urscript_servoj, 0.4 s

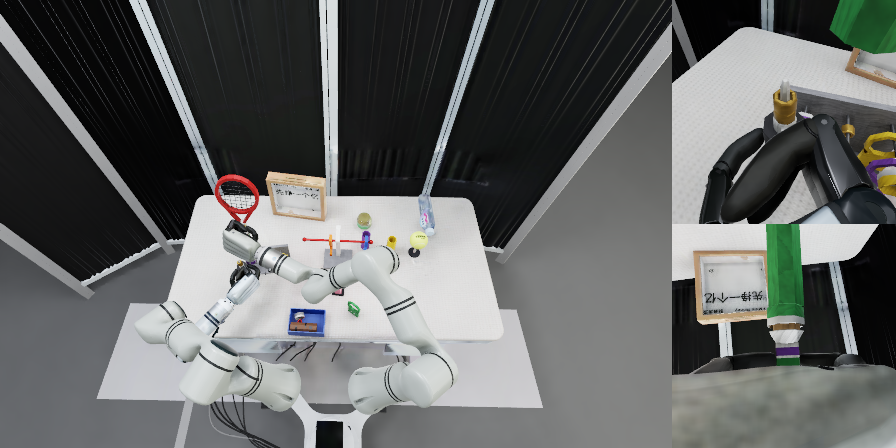R joints 123 -86 8 -85 -27 55 -98, 418 260 363, 82 10 -56, -3 99 14, 19, tips -14 99 104, -32 119 134, -29 87 77, -41 86 60, -60 81 54. L joints -33 -91 26 -64 87 102 90, 396 307 140, 83 31 -46, 37 -93 6, 33, tips 17 93 114, 42 120 139, 36 84 80, 49 85 63, 64 81 53. Camera -173 -37 1255, 56 2 -83, 3 -100 -1
servoj([2.1399, -1.5070, 0.1393, -1.4772, -0.4695, 0.9574, -1.7133]) # right
rq_move(207) # right
set_thumb([-0.014, 0.099, 0.104]) # right
set_index([-0.032, 0.119, 0.134]) # right
set_middle([-0.029, 0.087, 0.077]) # right
set_ring([-0.041, 0.086, 0.060]) # right
set_little([-0.060, 0.081, 0.054]) # right
servoj([-0.5749, -1.5866, 0.4577, -1.1148, 1.5176, 1.7825, 1.5704]) # left
rq_move(173) # left
set_thumb([0.017, 0.093, 0.114]) # left
set_index([0.042, 0.120, 0.139]) # left
set_middle([0.036, 0.084, 0.080]) # left
set_ring([0.049, 0.085, 0.063]) # left
set_little([0.064, 0.081, 0.053]) # left

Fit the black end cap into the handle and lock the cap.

servoj([2.1782, -1.5042, 0.0690, -1.3919, -0.6730, 0.8527, -1.7085]) # right
rq_move(255) # right
set_index([-0.032, 0.119, 0.133]) # right
servoj([-0.6345, -1.6190, 0.4609, -0.8382, 1.5632, 1.7855, 1.3598]) # left
rq_move(255) # left
